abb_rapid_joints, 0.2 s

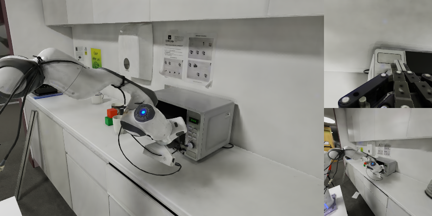R joints -13 24 -4 -105 69 159 -84, 740 -202 93, 70 13 -71, -17 98 1, 0. Camera 89 -783 571, 64 70 -31, 74 -67 2
MoveAbsJ [-12.5,24.4,-3.7,-105.2,68.5,159.1,-83.8], vmax, fine, tool0;
g_MoveTo 0.0;

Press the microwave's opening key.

MoveAbsJ [-14.3,27.5,-2.1,-101.2,72.2,158.5,-88.4], vmax, fine, tool0;
g_MoveTo 0.1;
